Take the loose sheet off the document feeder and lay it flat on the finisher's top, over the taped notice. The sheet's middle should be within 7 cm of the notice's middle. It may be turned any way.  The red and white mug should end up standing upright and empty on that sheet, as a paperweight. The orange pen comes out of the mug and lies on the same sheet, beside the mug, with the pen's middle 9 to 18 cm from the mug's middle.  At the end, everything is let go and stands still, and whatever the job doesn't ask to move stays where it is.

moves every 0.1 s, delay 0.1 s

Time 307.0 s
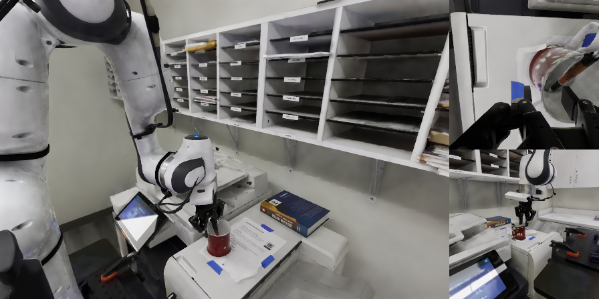C519 R486631403507600507571491570040e439475350

R501511502
R502510502
R503510502
R504510503
R504508503
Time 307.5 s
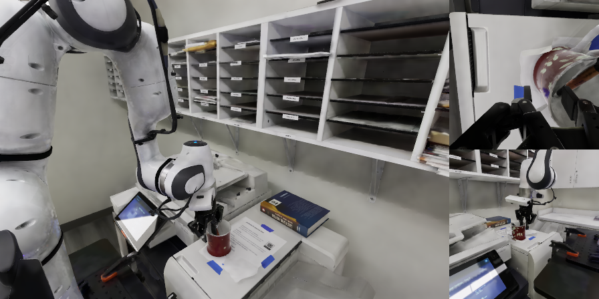C519 R485635403506600507571491569040e442477352

R504506503
R504503503
R504501503
R503500503
R503500503
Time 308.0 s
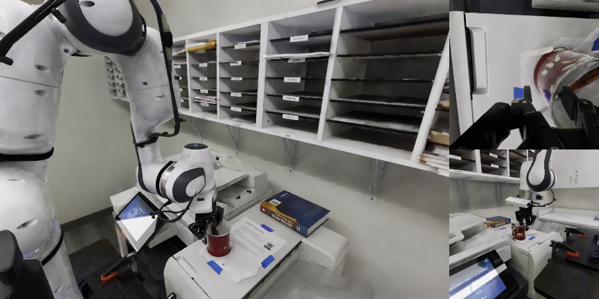C519 R485637403506600507571491569040e443478354

R502500502
R502501501
hold
hold
hold
